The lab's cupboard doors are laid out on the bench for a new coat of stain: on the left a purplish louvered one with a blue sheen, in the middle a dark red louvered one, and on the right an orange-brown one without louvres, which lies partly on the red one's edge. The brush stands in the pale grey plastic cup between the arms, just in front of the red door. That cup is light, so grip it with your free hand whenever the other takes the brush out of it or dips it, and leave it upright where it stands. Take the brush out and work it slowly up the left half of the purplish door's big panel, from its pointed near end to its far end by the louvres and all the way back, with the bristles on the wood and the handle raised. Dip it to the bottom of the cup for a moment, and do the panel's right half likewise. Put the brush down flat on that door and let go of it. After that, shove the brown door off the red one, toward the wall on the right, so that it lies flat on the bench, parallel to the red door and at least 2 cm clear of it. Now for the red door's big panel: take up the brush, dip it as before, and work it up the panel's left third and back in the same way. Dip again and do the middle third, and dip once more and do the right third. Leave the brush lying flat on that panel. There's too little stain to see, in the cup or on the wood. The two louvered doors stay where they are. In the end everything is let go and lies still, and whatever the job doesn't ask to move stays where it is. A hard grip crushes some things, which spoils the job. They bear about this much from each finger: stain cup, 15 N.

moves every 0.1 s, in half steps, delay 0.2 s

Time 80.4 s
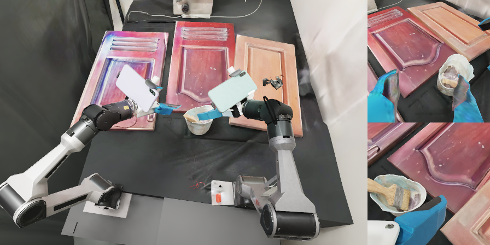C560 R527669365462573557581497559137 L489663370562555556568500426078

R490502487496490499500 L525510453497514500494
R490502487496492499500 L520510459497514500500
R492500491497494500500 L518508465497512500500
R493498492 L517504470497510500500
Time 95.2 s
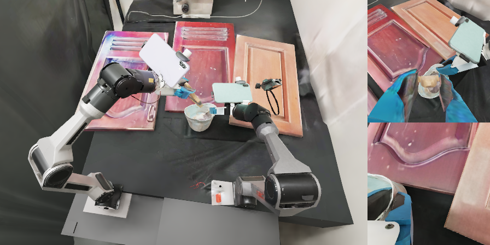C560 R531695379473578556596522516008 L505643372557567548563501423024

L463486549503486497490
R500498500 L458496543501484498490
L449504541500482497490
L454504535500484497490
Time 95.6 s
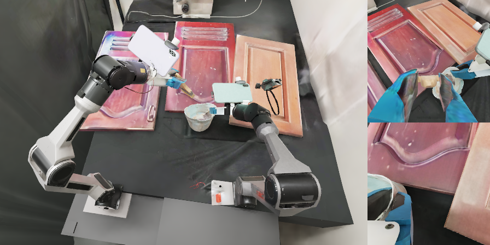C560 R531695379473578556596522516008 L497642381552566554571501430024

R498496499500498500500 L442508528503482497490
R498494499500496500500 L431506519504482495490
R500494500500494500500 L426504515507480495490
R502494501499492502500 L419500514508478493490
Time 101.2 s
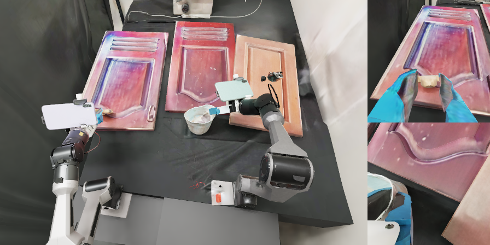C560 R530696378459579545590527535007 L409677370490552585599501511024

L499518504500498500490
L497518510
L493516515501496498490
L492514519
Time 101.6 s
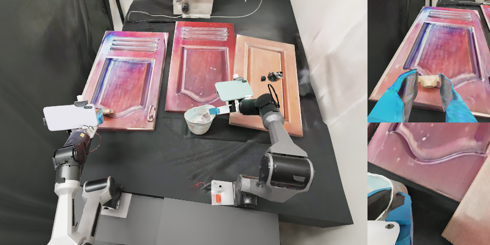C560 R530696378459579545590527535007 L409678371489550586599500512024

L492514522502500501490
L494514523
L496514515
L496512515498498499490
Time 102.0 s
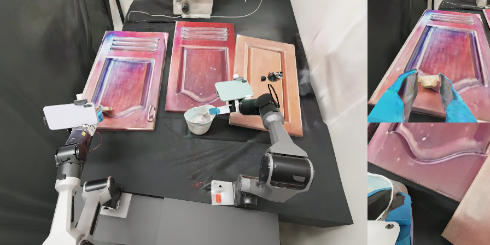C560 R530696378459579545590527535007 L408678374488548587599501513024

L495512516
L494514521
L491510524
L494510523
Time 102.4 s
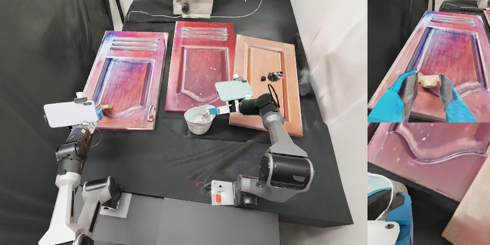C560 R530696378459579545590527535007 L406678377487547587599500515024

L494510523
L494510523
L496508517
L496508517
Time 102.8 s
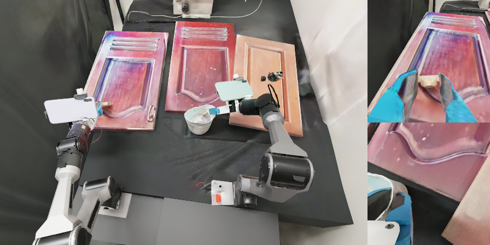C560 R530696378459579545590527535007 L405678381487547587599501514024

L498510519
L498508522
L498508524
L498510524
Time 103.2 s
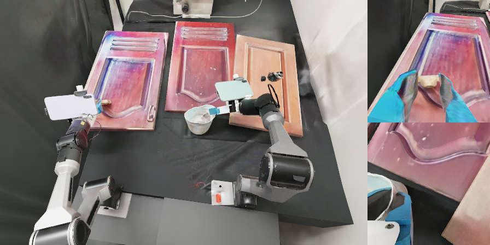C560 R530696378459579545590527535007 L405678384487548587599501514024

L500514523
L502514523
L505514517
L506514518494502501490
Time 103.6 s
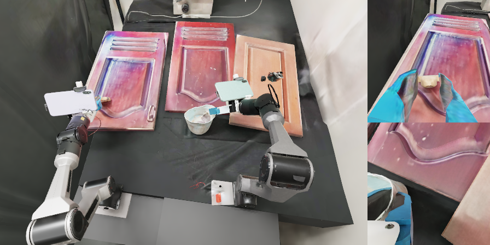C560 R530696378459579545590527535007 L403678388487548587599500515024

L506512521493504499490
L507512523493504499490
L507514523493504499490
L510512523493504499490
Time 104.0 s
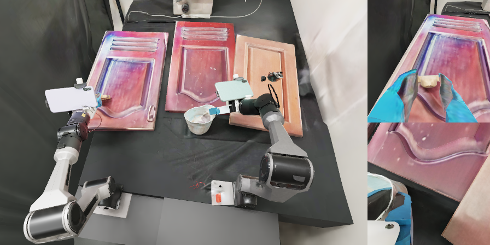C560 R530696378459579545590527535007 L403678392487549586599501515024

L510512523493504499490
L511512524493504499490
L510512523493504499490
L510512523493504499490
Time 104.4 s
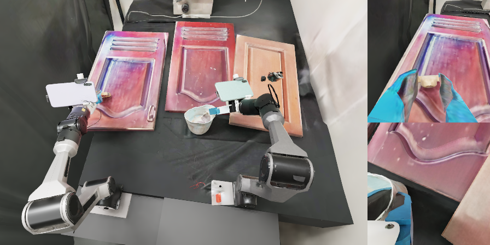C560 R530696378459579545590527535007 L403678396488550586599500514024

L508512522493504499490
L508514522493504499490
L511514522493504499490
L511512522494504498490
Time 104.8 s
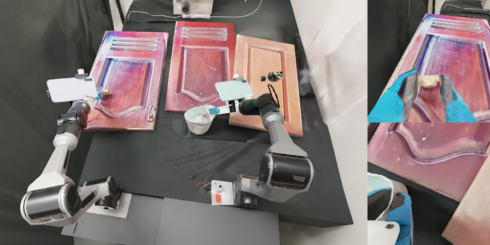C560 R530696378459579545590527535007 L403678400488550586599501513024

L511512522494504498490
L511512522494504498490
L511512519493504499490
L511514519494504501490
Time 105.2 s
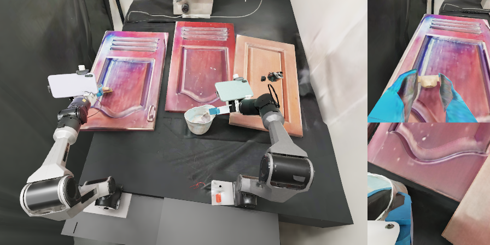C560 R530696378459579545590527535007 L403678404489551585599500512024

L512514520494504501490
L511512522
L511512524
L510512523
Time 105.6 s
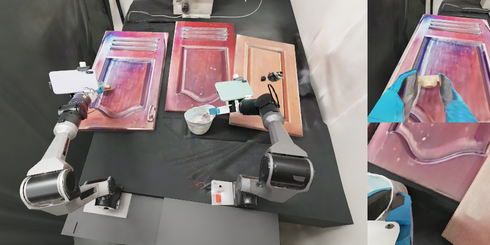C560 R530696378459579545590527535007 L403678407490552585599501511024

L510512523
L508512525496504499490
L509512520496504499490
L509514520496504499490
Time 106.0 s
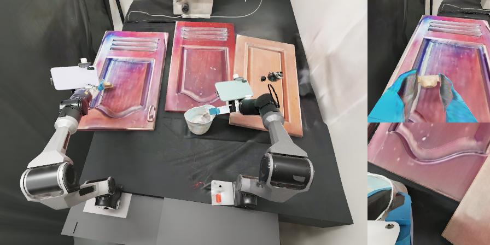C560 R530696378459579545590527535007 L403678411490552585599501511024

L508512519
L508512522
L510512523
L510512523
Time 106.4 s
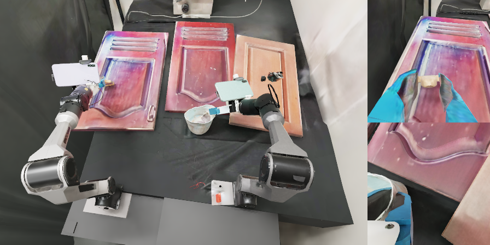C560 R530696378459579545590527535007 L403678414491552585599501510024

L510512523
L510512523494504501490
L511512519494504501490
L510514516496504502490
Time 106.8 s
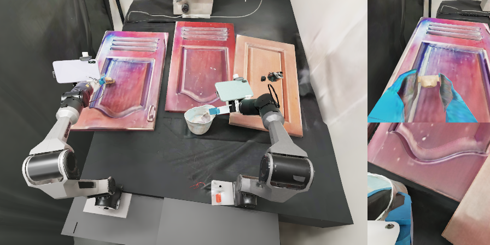C560 R530696378459579545590527535007 L403678418491552585599500510024

L512514517
L514512521
L512512523
L511512524
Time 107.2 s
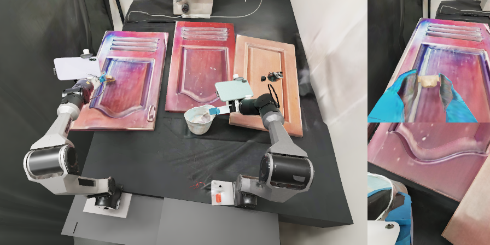C560 R530696378459579545590527535007 L404678421492552585600500510024

L511512524496504499490
L511512524496504499490
L511512514496504502490
L510512513
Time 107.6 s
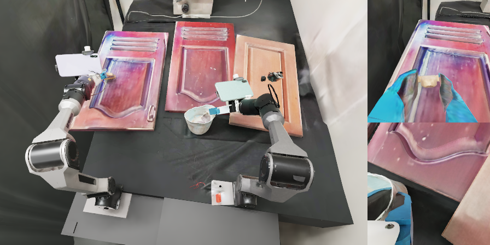C560 R530696378459579545590527535007 L404678426492552585600500509024

L510512516
L511512522
L511512522496504499490
L511512522
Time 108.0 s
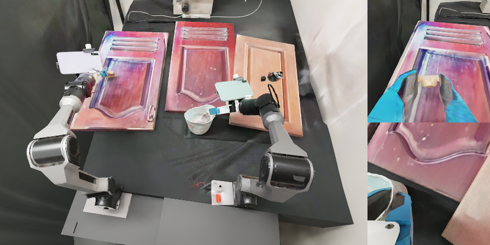C560 R530696378459579545590527535007 L404678429492552585600501509024

L511512522
L509512520
L509512520497502500490
L511514522
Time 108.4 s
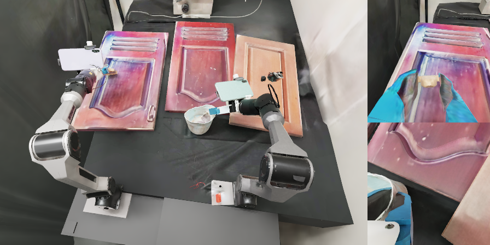C560 R530696378459579545590527535007 L404678433493552585600501508024

L512512523
L512512523
L512512523497504500490
L512512523
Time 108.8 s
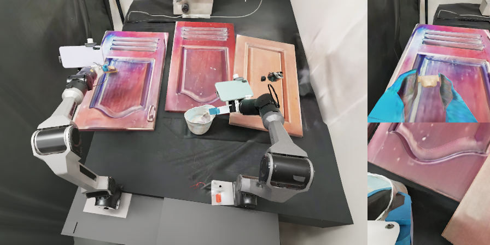C560 R530696378459579545590527535007 L404678437493551585600500508024

L512512520
L514512521
L514512521498504499490
L514512521
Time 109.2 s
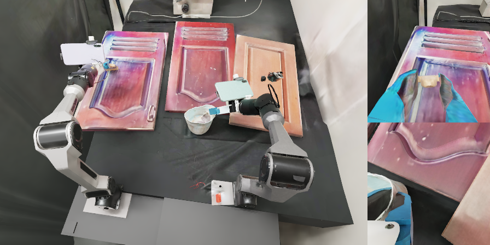C560 R530696378459579545590527535007 L404678441494551586600501507024

L512512523
L511512524
L511512524
L513512518497502500490
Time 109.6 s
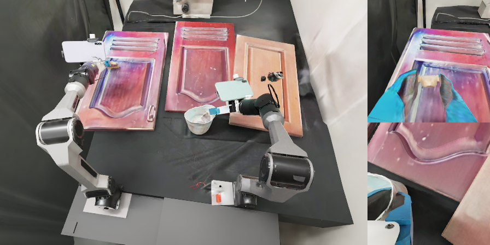C560 R530696378459579545590527535007 L405678444494550586600501506024

L513512518
L515512520499502502490
L514512521
L514512521
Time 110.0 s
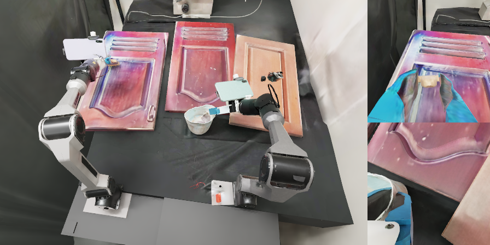C560 R530696378459579545590527535007 L405678448494550587600501506024

L514510524498504499490
L514512524
L514510521
L511510519
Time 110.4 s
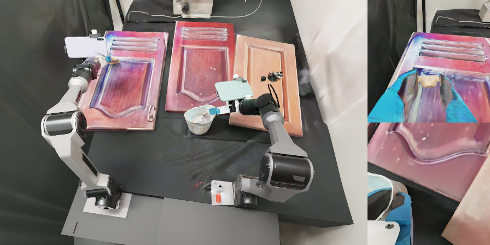C560 R530696378459579545590527535007 L405678452495549587600501506024

L511510519497502500490
L512510520
L514510521
L515510523
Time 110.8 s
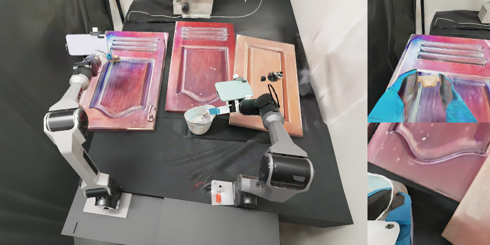C560 R530696378459579545590527535007 L405678456495548587600500505024

L515510523497504500490
L514510521
L516510505
L520510491
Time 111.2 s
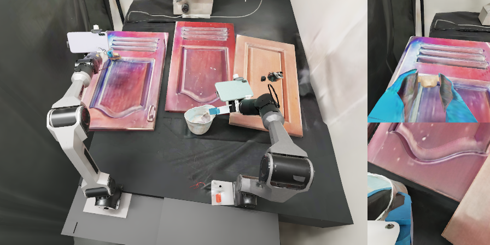C560 R530696378459579545590527535007 L406679460495548588600501505024

L525512482494504501490
L529512474493504499490
L530512473493504499490
L528512471493504499490
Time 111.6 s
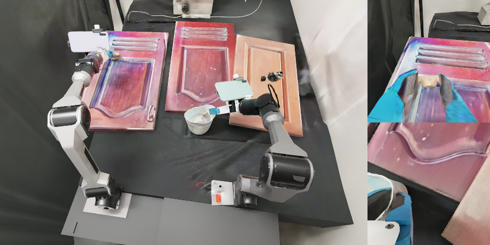C560 R530696378459579545590527535007 L407679459496548588600501504024

L527514470492504501490
L522514476492504501490
L519514474493504499490
L515514471493504499490
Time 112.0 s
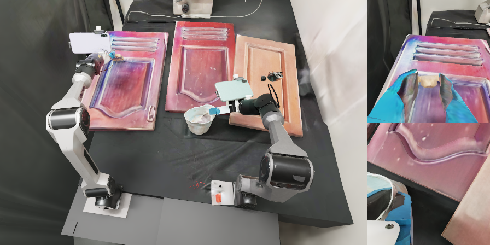C560 R530696378459579545590527535007 L409678456497549587600500503024

L515516466493502499490
L514516467493502499490
L512516466493502499490
L514516467494502501490
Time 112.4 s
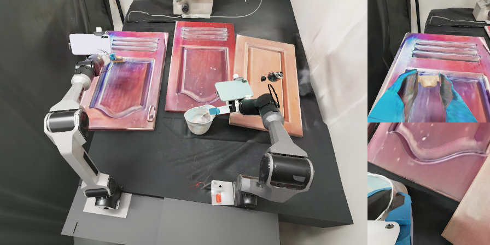C560 R530696378459579545590527535007 L410678453498550586600500503024

L512516466494502501490
L511516468494502501490
L511516468494502501490
L511516468493502499490
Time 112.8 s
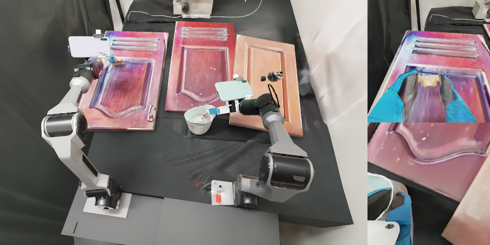C560 R530696378459579545590527535007 L410678449498551586600500502024

L509516466493502499490
L509518466494500501490
L508518465494500501490
L506516467493500499490
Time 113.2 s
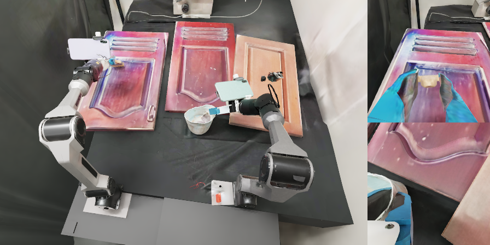C560 R530696378459579545590527535007 L411678445498551586600501502024

L509518473493502499490
L507518472494502501490
L507518469494502501490
L505518465493500499490
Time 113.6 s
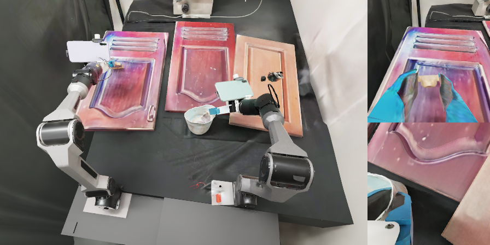C560 R530696378459579545590527535007 L411678441497552586600501502024

L504518467493500499490
L502518466494500498490
L503518464494500498490
L500518464493500499490
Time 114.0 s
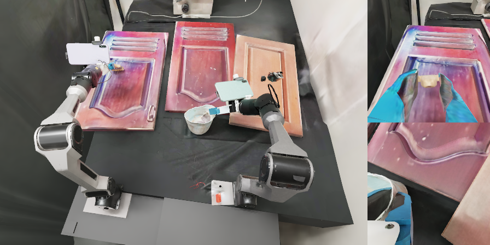C560 R530696378459579545590527535007 L411678438498552585600501502024

L503518471493500499490
L503518471494500501490
L501518467494500501490
L500520464493498499490
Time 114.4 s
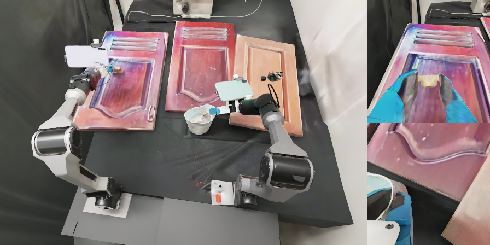C560 R530696378459579545590527535007 L411678434498552585600501502024

L499518466493498499490
L499518466493498499490
L500520464493500499490
L502520463493500499490
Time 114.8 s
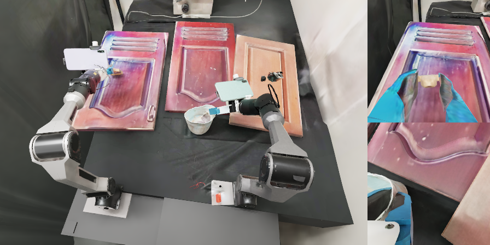C560 R530696378459579545590527535007 L411678431497552585600500504024

L501520470494500501490
L501520470493500499490
L501520470493500499490
L499520466493500499490
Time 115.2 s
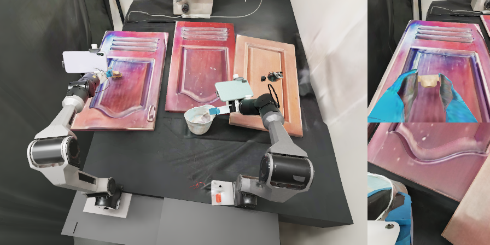C560 R530696378459579545590527535007 L411678427497553585600501503024

L502520463493500499490
L502520463493500499490
L502520463493500499490
L502520463493500499490
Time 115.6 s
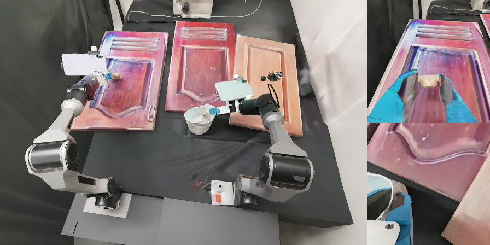C560 R530696378459579545590527535007 L411678423497553585600501504024

L502520468493500499490
L502520468493500499490
L501520467493500499490
L500520464493498499490
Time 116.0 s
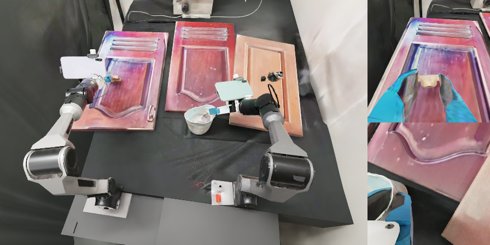C560 R530696378459579545590527535007 L411678420497553585600501504024

L500520464491500498490
L500520464491498498490
L502520463492500501490
L502522463493498499490
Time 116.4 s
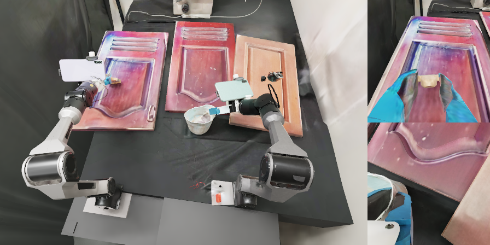C560 R530696378459579545590527535007 L410678416496554584600500504024

L501522467492500501490
L502522468492500501490
L501522467492500501490
L500522464493500499490
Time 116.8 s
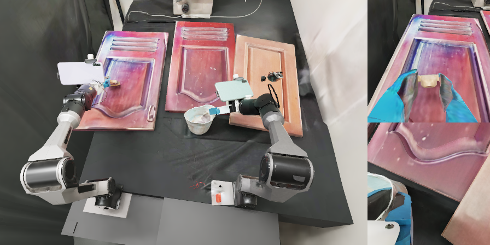C560 R530696378459579545590527535007 L410678413495554584600500505024

L500522462493500499490
L502522463493500499490
L502522463491500498490
L502522463491500498490
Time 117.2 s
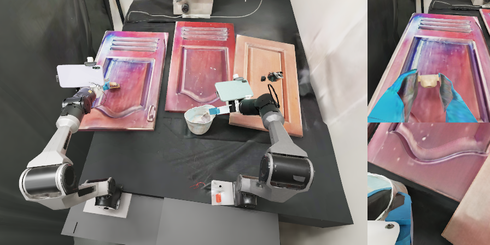C560 R530696378459579545590527535007 L410678409495554584600501505024

L502522468490500500490
L502522468493500499490
L502522466493498499490
L502522463493498499490
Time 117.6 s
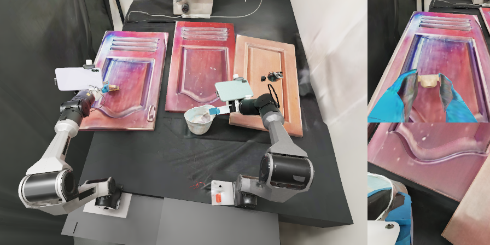C560 R530696378459579545590527535007 L410678406495555584600500505024

L499524463490498500490
L499522463490500500490
L500524462490500500490
L503524461492500501490
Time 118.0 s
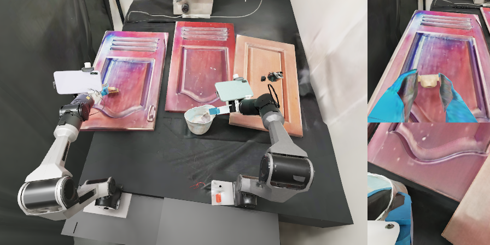C560 R530696378459579545590527535007 L410677401495555583600500506024

L502524468493500499490
L502524468491500498490
L501524467490500500490
L502524463490500500490
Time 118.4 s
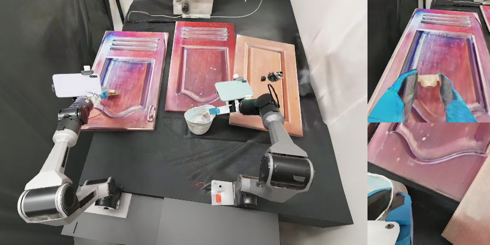C560 R530696378459579545590527535007 L410677398494555583600501506024

L503524461491498498490
L500524462491498498490
L500524462491498498490
L500524462490498500490
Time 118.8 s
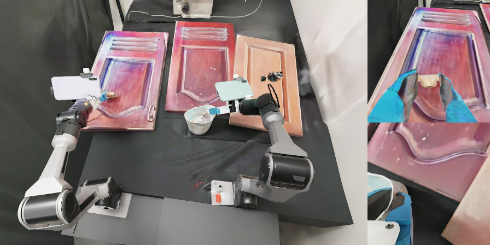C560 R530696378459579545590527535007 L410677395494556583600500507024

L501524467492500501490
L501524467492500501490
L499526466492500501490
L500526464490500500490
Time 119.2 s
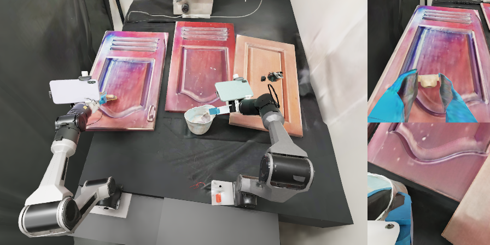C560 R530696378459579545590527535007 L410677391494556583600500508024

L500524462490498500490
L503524461491498498490
L503526461491498498490
L500526462490498500490
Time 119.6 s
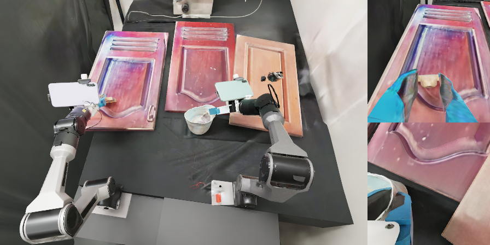C560 R530696378459579545590527535007 L409677387493556582600500509024

L500526469490500500490
L498526468490500500490
L500526464490500500490
L505526463490498500490
